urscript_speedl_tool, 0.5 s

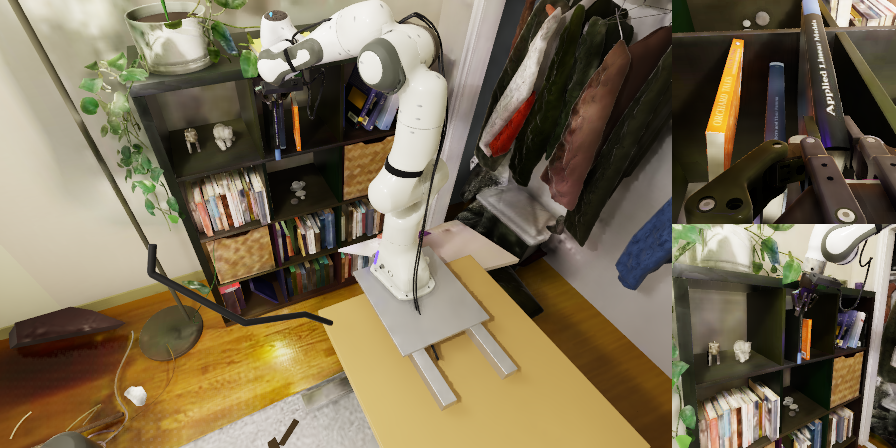R -230 623 1266, -17 94 31, -94 -5 -35, 20. Camera 1211, 0 70 71, 100 0 0

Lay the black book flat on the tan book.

speedl(in_tool([0.096, 0.004, -0.092, 0.01, 0.26, -0.01]), a=5)
rq_move(254)
